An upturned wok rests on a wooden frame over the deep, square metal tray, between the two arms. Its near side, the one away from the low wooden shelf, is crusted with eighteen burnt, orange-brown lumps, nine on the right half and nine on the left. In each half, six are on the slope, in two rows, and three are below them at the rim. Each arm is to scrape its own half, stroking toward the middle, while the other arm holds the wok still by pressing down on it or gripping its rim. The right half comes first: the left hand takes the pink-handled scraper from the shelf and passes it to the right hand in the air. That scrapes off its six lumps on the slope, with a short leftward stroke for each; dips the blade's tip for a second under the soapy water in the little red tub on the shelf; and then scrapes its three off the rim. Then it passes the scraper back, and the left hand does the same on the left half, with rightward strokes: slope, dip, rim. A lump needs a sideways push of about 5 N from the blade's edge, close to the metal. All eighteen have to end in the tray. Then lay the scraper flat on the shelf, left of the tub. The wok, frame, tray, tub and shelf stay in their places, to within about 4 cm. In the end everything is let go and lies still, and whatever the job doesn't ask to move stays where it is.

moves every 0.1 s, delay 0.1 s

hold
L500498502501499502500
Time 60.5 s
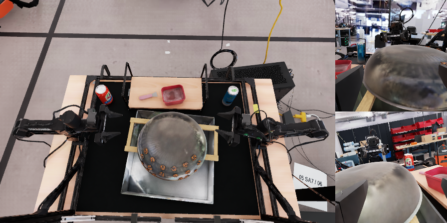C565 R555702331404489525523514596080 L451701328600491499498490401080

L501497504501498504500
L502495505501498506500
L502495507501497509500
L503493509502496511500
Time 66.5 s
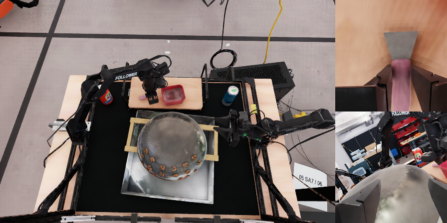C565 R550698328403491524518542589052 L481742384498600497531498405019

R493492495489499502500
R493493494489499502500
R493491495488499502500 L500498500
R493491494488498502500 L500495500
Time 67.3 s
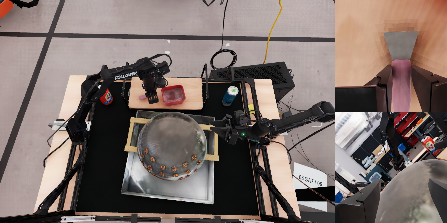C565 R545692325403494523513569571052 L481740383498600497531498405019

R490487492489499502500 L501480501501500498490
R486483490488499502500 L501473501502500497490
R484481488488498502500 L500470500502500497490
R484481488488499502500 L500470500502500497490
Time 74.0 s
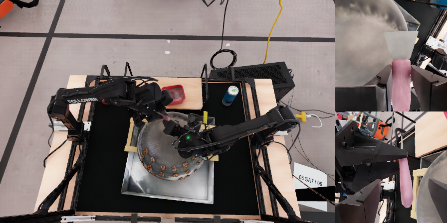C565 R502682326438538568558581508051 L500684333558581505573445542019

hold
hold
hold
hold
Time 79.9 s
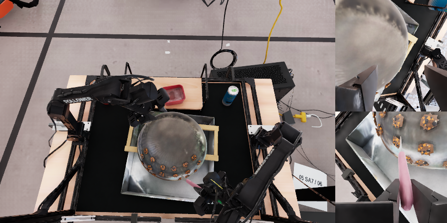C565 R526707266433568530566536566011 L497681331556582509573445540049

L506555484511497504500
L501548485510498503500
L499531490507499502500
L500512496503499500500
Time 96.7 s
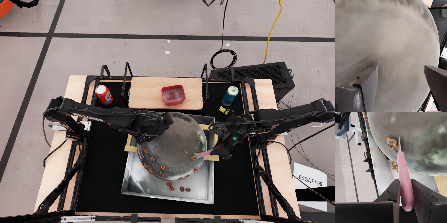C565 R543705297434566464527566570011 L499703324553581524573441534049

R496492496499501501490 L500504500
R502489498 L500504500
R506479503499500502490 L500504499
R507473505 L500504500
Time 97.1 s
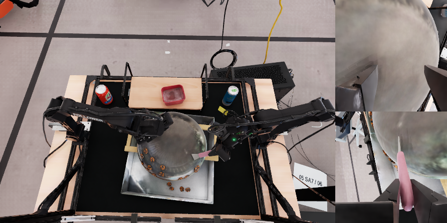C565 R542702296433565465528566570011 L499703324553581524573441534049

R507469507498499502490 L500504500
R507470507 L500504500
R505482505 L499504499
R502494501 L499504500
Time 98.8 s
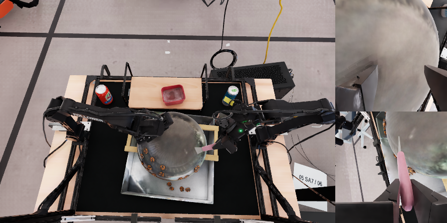C565 R542689301432565465528567569011 L499703324553581524573441534049

R471495525505504495490 L499504500
R466495533505505494490 L499504500
R463497541506505493490 L500505500
R462501548506505492490 L500504500
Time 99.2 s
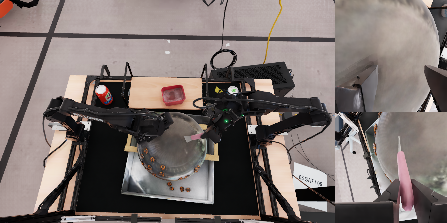C565 R531688312436571473536560571011 L499703324553581524573441534049

R462505554505505491490 L499504499
R465509560503505491490 L499504500
R469514565502505491490 L500503500
R475518568501505491490 L500504500
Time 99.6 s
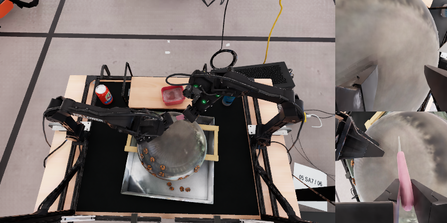C565 R515692339445581481549550571011 L499703324553581524573441534049

R481521568500505491490 L500503500
R487523565500504492490 L500505500
R493524559499503493490 L499505499
R498523552499503495490 L499504500
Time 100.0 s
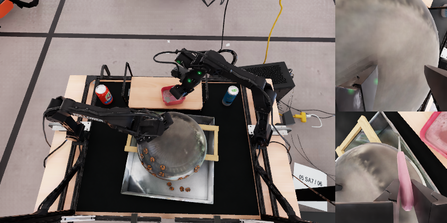C565 R511701366453587484559544568011 L499703324553581524573441534049

R502520542498503496490 L500504500
R502515531499502497490 L500504500
R502509519 L500504500
R501503507 L499504500
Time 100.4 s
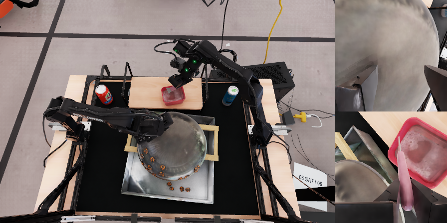C565 R512708378457589484563543565011 L499703324553581524573441534049

L499504500
L500505500
L500505500
L500504500
L499504500
L500504500
L500504500
L499504500
L500504500
L500505500
R499505500 L500504500
R499518501499500499490 L499504499
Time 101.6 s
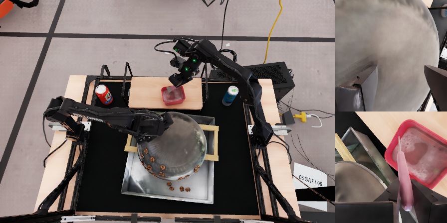C565 R512708379457589483563543565011 L499703324553581524573441534049

R501534500498500498490 L499505500
R503542499498501498490 L500504500
R505541497 L499504499
R505527497499501499490 L500504500
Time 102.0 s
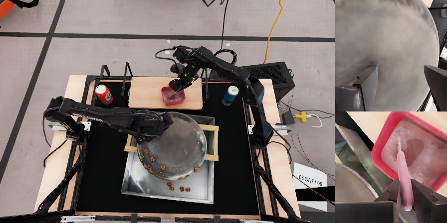C565 R513722379459589482564543564011 L499703324553581524573441534049

R503511499 L500505500
L499504499
L499504500
L500504500
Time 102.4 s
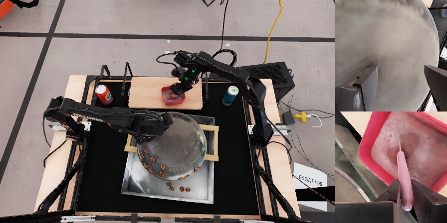C565 R514726378459589481564543564011 L499703324553581524573441534049

L500504500
L500504500
L499505500
L499504500
L500504500
L500504500
L499504500
L500504500
L500505500
L500504500
L499504500
L499504500
L500505500
R500493500502501500490 L500505500
R500486499504502500490 L499504499
R502474500507503500490 L500504500
R504466499508504500490 L499504500
R505463499508505500490 L499504500
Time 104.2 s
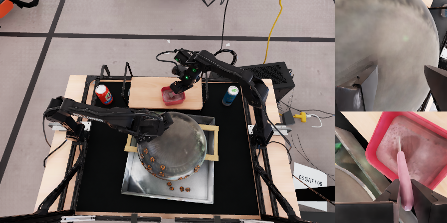C565 R515719378459590488566538564011 L499703324553581524573441534049

R505463498508505500490 L500505500
R506464498508504499490 L499505500
R506463498507504499490 L499504500
R505464497507504499490 L500504500
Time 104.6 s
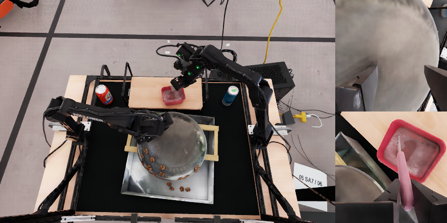C565 R517702377460592502571529564011 L499703324553581524573441534049

R506464498508505500490 L500504500
R504479499505503500490 L500503500
R501494500 L499504500
L500504500
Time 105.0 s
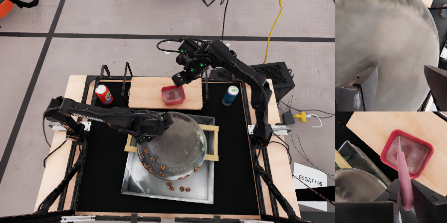C565 R518693377460591510574525563011 L499703324553581524573441534049

L500505500
L499504500
L499504500
L500504500
L499505500
L500504500
L499505499
R500500498 L499505500
R498500490502498500490 L500504500
R495497479504496500490 L500505500
R493497469505494500490 L500504500
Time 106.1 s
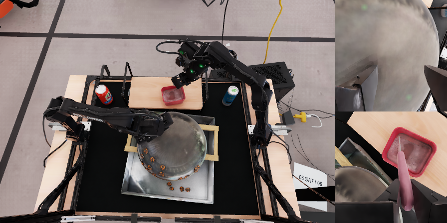C565 R517693374460591510572524565011 L499703324553581524573441534049

R494497460507493501490 L500505500
R495497452508492502490 L499504500
R498498445509491503490 L499504500
R503498440510490505490 L500505500
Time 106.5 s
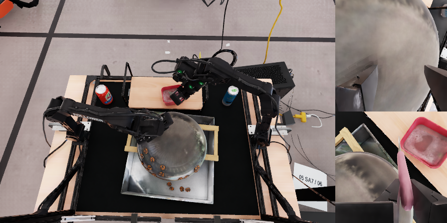C565 R514692357458589515564517575011 L499703324553581524573441534049

R508498437510490506490 L500503500
R514499435510489508490 L499504500
R520503436509488509490 L500504500
R526505439508488510490 L500505499
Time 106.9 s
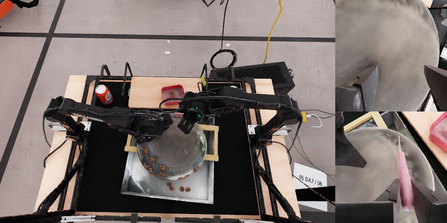C565 R518691327446582520548510587011 L499703324553581524573441534049

R531507443507489511490 L499504500
R535508449506489513490 L499504500
R537511454504488513490 L499504499
R538513461502489513490 L500504500
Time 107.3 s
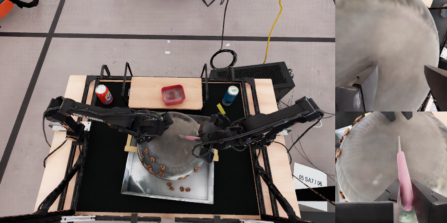C565 R531694305430569517530508595011 L499703324553581524573441534049

R537514467500490513490 L500504500
R537516473499490513490 L499503499
R534515478498490512490 L500504500
R530514483497492511490 L500504500
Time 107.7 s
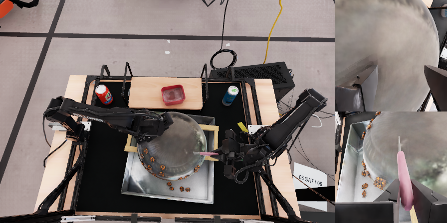C565 R546700292417556505514511598011 L499703324553581524573441534049

R526515488496493509490 L500504500
R523514491496494507490 L500504500
R518512494497495506490 L500504500
R513509495498496504490 L499503499
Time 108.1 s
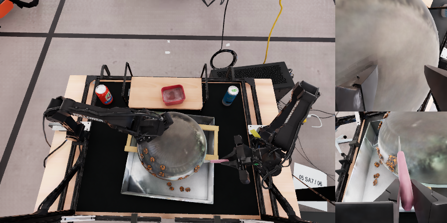C565 R554705288412547496504516599011 L499703324553581524573441534049

R507504498498498503490 L500504500
R502501499 L500504500
L500504500
L500504500
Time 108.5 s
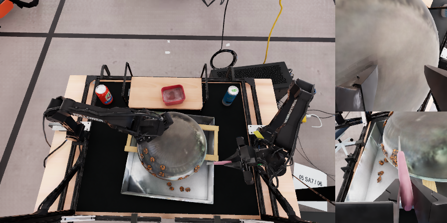C565 R557706287410544493501518598011 L499703324553581524573441534049

L500504500
L499504500
L499504499
L500505500
L500505500
L499504500
L499504500
L500504500
R500505498501501499490 L500505500
R500511495501502499490 L499504500
R500514493502503498490 L499504500
R500511495 L500505500
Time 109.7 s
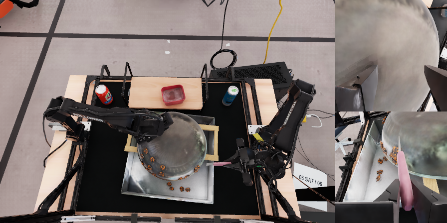C565 R556709285411545496504516599011 L499703324553581524573441534049

R498510497 L499504500
R497513498501502499490 L499504500
R496515497501502499490 L499504500
R498511498501502499490 L499505500
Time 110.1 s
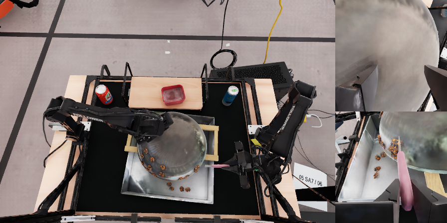C565 R556714284411546499507516599011 L499703324553581524573441534049

R497511499 L500504499
R495513499501502498490 L500504499
R494514499502502498490 L499505500
R496511500 L499505500
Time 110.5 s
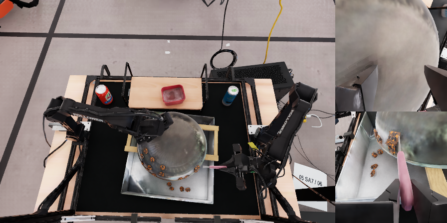C565 R554718284412548502509514599011 L499703324553581524573441534049

R493508502501502500490 L500505500
R490508503501502499490 L500504500
R489509503501503498490 L500504500
R493507501 L500504500
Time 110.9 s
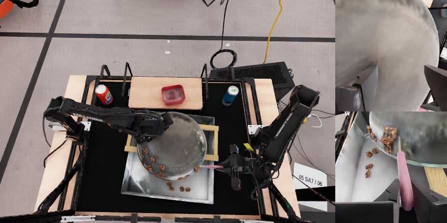C565 R550722285413549505513512598011 L499703324553581524573441534049

R494503497 L500504500
R493501495 L499504500
R492500494 L500504500
R493500494 L500504500
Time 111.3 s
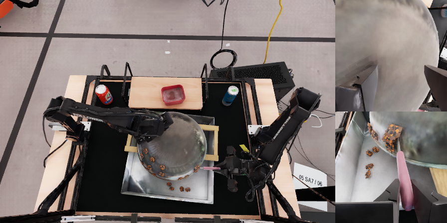C565 R548723283414550505513512598011 L499703324553581524573441534049

R492499495 L499503500
R491500494 L500504500
R495500491500504501490 L500504500
R499499488501508500490 L499504499
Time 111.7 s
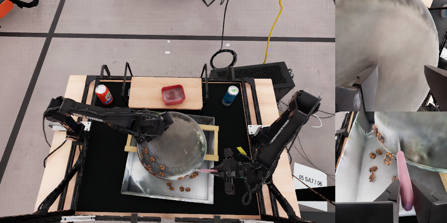C565 R545723280413550507514512598011 L499703324553581525573441534049

R501499487500509500490 L499504500
R501499486499509500490 L499504500
R501500488500507500490 L499504500
R496500490500508500490 L500504500
